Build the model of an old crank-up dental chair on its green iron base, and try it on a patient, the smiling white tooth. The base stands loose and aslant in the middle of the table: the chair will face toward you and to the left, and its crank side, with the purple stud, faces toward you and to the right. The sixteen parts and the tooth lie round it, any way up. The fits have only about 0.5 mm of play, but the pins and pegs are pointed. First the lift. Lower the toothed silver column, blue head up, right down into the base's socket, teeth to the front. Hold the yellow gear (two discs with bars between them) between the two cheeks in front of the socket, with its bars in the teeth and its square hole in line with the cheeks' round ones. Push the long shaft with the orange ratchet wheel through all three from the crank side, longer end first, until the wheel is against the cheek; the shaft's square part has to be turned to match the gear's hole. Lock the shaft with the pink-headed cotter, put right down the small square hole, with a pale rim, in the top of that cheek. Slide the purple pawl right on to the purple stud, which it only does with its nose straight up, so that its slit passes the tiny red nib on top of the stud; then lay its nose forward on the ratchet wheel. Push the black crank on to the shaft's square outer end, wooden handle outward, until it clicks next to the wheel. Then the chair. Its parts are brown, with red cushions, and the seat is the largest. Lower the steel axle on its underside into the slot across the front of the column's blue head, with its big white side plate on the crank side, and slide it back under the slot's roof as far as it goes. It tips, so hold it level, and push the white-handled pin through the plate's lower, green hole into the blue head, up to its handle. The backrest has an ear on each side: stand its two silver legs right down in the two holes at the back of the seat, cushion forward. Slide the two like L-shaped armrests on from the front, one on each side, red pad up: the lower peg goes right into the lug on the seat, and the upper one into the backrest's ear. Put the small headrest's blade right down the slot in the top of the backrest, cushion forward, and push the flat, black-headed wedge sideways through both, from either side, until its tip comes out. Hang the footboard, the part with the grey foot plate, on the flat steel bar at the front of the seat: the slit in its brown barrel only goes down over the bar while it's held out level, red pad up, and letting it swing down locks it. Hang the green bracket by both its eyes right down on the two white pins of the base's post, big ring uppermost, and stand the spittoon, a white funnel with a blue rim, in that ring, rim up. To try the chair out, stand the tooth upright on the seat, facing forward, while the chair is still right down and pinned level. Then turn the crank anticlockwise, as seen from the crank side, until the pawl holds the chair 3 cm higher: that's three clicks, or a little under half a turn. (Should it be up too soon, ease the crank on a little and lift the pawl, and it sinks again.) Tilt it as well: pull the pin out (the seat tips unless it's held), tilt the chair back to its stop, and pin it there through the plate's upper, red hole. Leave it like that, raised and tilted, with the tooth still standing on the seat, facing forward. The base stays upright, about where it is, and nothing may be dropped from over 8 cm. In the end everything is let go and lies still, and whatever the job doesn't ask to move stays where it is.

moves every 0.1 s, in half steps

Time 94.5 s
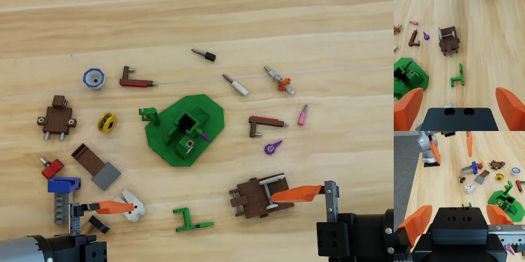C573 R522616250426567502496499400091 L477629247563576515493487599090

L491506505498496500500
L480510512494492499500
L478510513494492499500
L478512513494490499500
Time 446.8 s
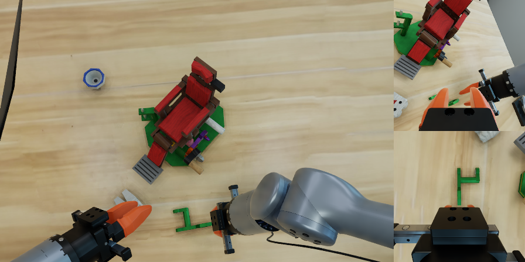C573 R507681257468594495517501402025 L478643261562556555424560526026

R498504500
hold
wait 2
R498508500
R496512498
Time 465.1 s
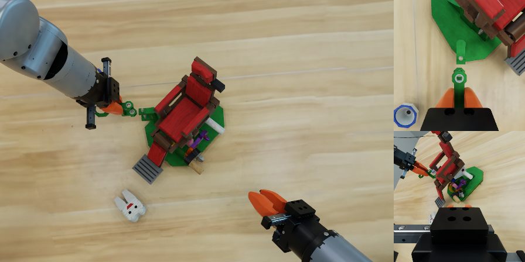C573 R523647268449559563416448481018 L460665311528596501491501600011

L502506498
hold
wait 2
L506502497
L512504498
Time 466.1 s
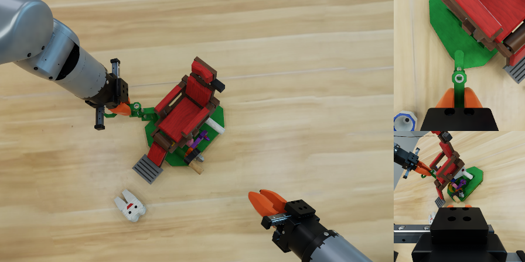C573 R523647268449559563416448481018 L464665310528596501491501600011

L510502501
L508506499
L506508499
L504510499
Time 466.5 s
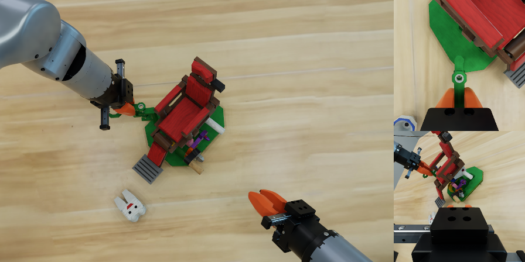C573 R523647268449559563416448481018 L466666311528596501491501600011

L500506500
L500508500
L500510500
L498512498
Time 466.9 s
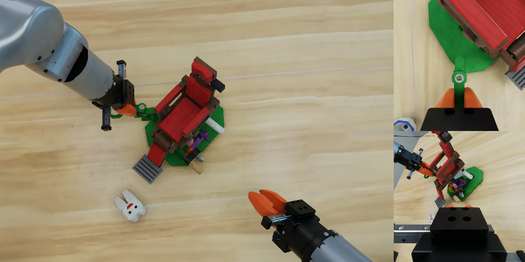C573 R523647268449559563416448481018 L466667311528596501491501600012

L498512498
L500508498
L500506498
L500508500
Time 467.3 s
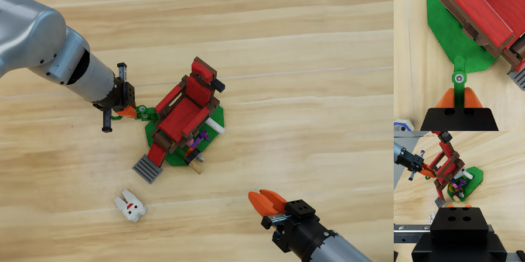C573 R523647268449559563416448481018 L466669311528596501491502600012

L500508500
L500510498
L500508498
hold
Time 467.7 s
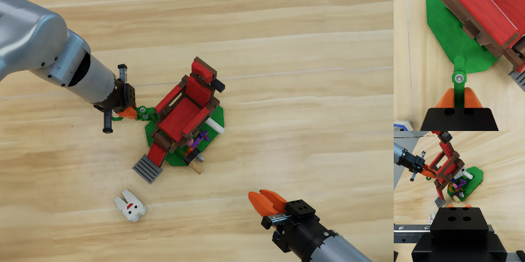C573 R523647268449559563416448481018 L466671311528596501491501600012

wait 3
L500502500
L500500500
L500500500500500500514
L500500500500500500513
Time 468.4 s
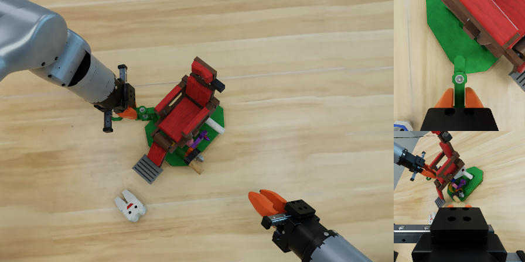C573 R523647268449559563416448481018 L466671311528596501491501600018

L498500498500500500509
hold
hold
hold
L496486499
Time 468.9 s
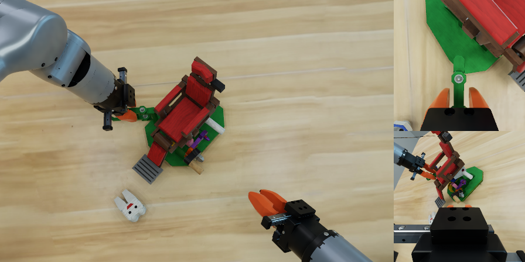C573 R523647268449559563416448481018 L466670310528596501491502600023

L494476499
L494472503
L492474503502498498500
L489474505502496498500
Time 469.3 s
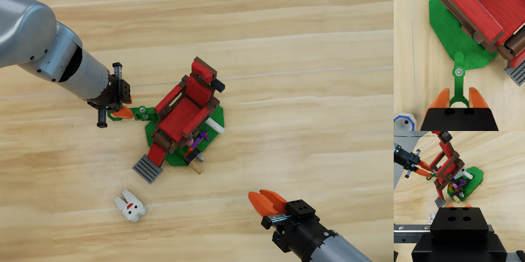C573 R523647268449559563416448481018 L464665310528596502491501600023

L487472504502494498500
L493480505
L489484509502492498540
L484486514502486496540
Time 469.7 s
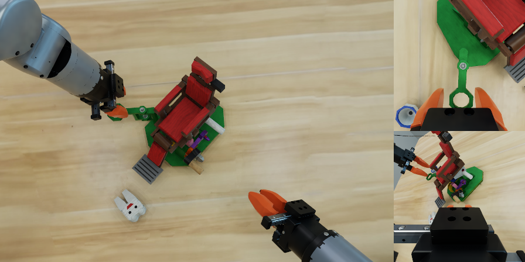C573 R523647268449559563416448481018 L462661312529595505485500599047

L480482516502486496526
L480484514502486496506
L480486518505486495500
L478490517502486496500
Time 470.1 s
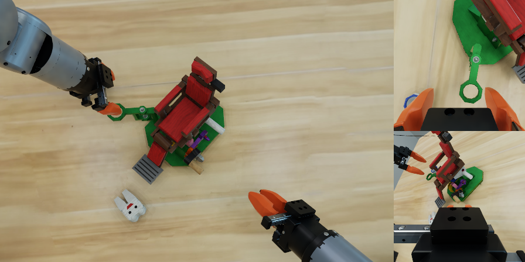C573 R523647268449559563416448481018 L458658315532594510475498597063

L476492517501486496500
L478494517502486496500
L476494517502486496500
L483496510500492498500
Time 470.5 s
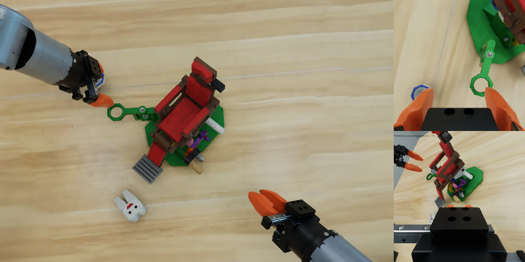C573 R523647268449559563416448481018 L454657318533593514466498594063

L484502512501492496500
L482506516502488496500
L476508517501488496500
L478508517501488496500
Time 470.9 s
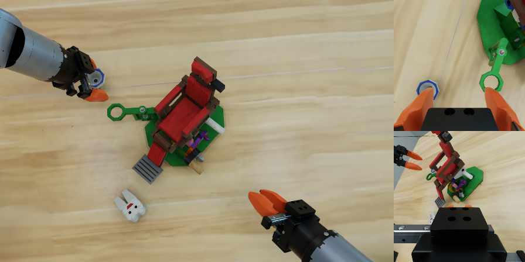C573 R523647268449559563416448481018 L450658322534592517459498591063

L475510519501486496500
L480508514501490496500
L482510514502490496500
L484516514501490496500
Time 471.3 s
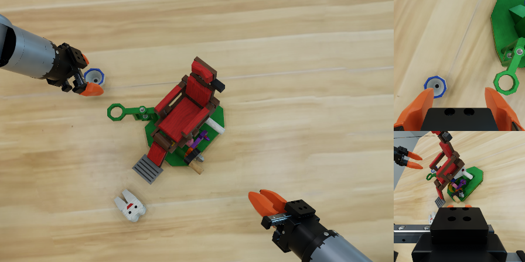C573 R523647268449559563416448481018 L446660325536591521452498588063

L482520512501490496500
L482522514501490496500
L482520512501490496500
L482520514501490496500
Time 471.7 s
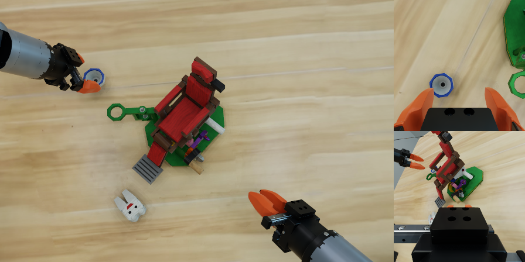C573 R523647268449559563416448481018 L443664328537590525446499584063

L482520512501490496500
L484522512501492496500
L487522508500494498500
L489522507500492498500
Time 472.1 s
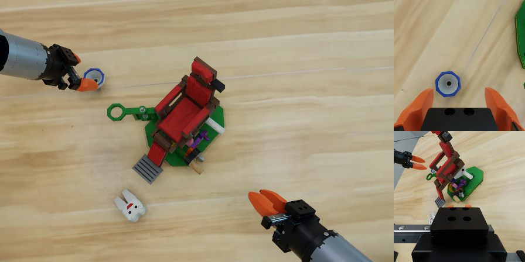C573 R523647268449559563416448481018 L441668331538588528441499581063

L491520507501492496500
L489518505500494498500
L491516505500496498500
L493514505500496498500
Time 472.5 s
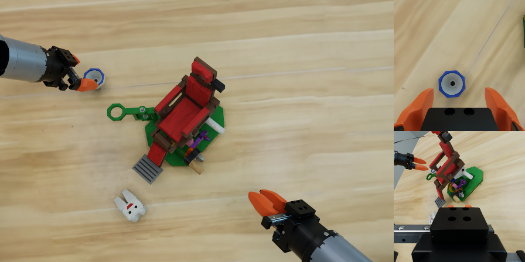C573 R523647268449559563416448481018 L439671332538587530438500579063

L492514503498496498500
L494514503498496498500
L493514505
L496510501500498498500
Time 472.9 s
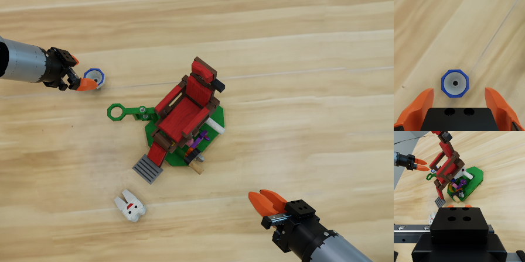C573 R523647268449559563416448481018 L438673333539587531436501577063

L498510502
L498510502500496500500
L498510504
L498512502
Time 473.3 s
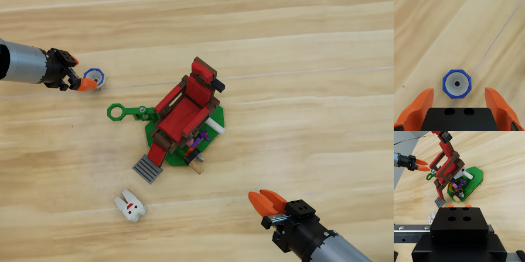C573 R523647268449559563416448481018 L438674334538586532435501576063

L498512502500498498500
L498512502
L496512501
L498512502500498498500
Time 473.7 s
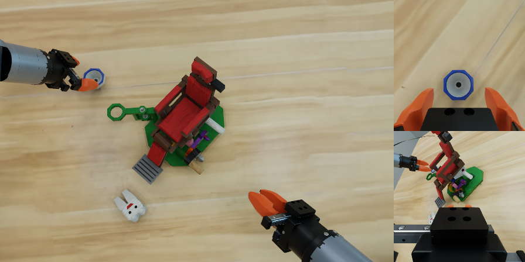C573 R523647268449559563416448481018 L438676334539586533434501575063

L496512501
L496508499
L498506500
L500504500
L500504500
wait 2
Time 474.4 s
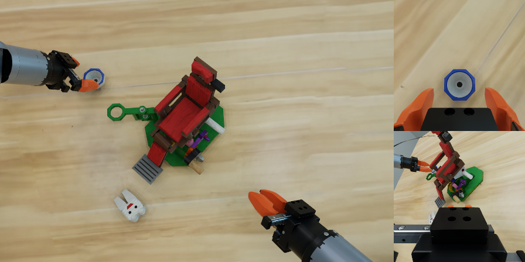C573 R523647268449559563416448481018 L437677334539586533434501575063

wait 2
L502506500
L502512502
L504516501
L504514501
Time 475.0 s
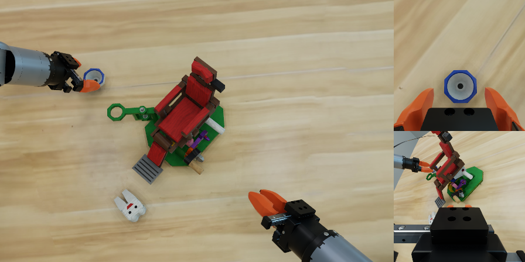C573 R523647268449559563416448481018 L438679335539586534434501575063

L502510500
L502508500
L504510501
L504510501
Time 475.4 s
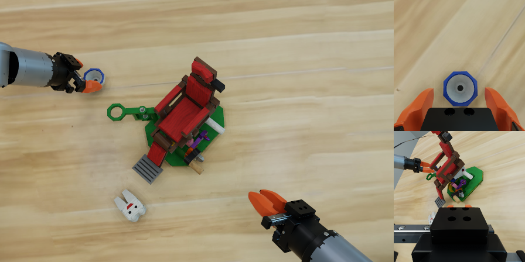C573 R523647268449559563416448481018 L438681336540585534434501575063

L502510500
L502510500
L502510498
L502510498
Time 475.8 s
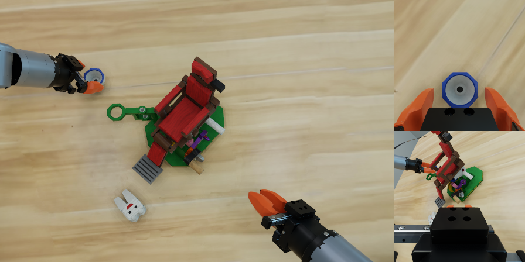C573 R523647268449559563416448481018 L439683336540585534434501575063

L502510500
L502510500
L504510501
L504510501
